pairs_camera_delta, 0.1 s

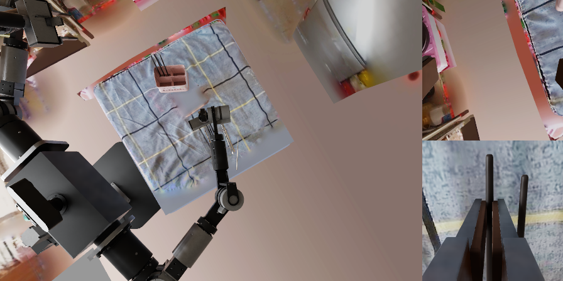R -29 -90 1379, 1 4 100, 91 -41 1, 3. L -516 -416 990, 39 -27 88, 21 96 20, 74. Camera 1387, 0 -4 -100

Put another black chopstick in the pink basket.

R: position x=+1 y=+0 z=-3 grip=-3
